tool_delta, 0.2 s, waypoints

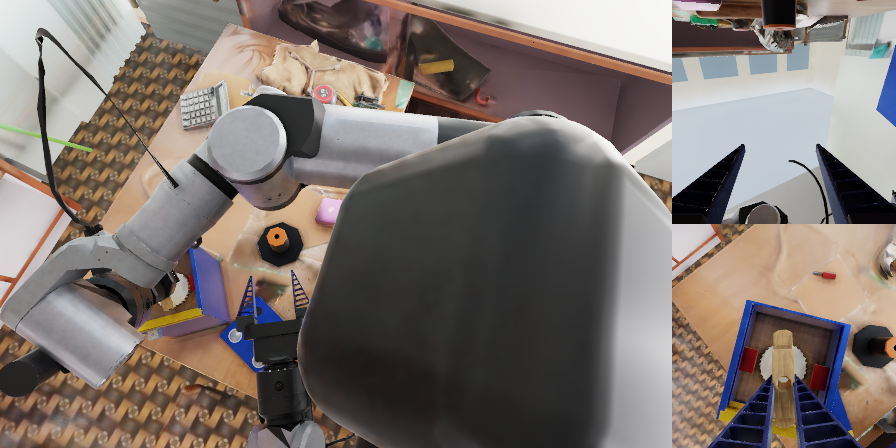R -319 674 114, -21 91 36, 86 0 50, 20. L -118 704 130, -14 0 99, -99 0 -14, 75. Camera 889, 0 95 32, 100 0 0

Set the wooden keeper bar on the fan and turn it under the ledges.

R501501502500500500480 L500500500500500500501
